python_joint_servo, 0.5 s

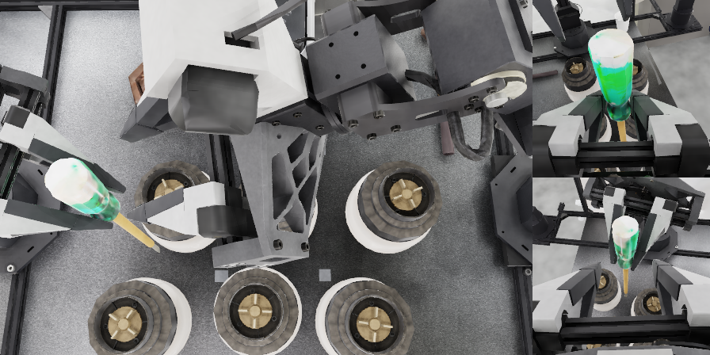R joints 8 13 -51 0 69 0, -74 87 505, -13 85 -52, 99 14 -1, 50. L joints -14 -38 18 1 44 -1, -82 132 442, -20 -89 -40, -97 23 -2, 24. Camera -163 -2 805, 27 2 -96, 0 -100 -2
right.servo_j([0.142, 0.233, -0.894, 0.001, 1.197, -0.005])
right.gripper.move(0.050)
left.servo_j([-0.239, -0.666, 0.318, 0.013, 0.771, -0.011])
left.gripper.move(0.024)

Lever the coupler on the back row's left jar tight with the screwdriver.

right.servo_j([0.084, -0.088, -0.110, -0.002, 0.673, 0.000])
left.servo_j([-0.114, -0.728, 0.330, -0.007, 0.791, 0.003])
left.gripper.move(0.000)
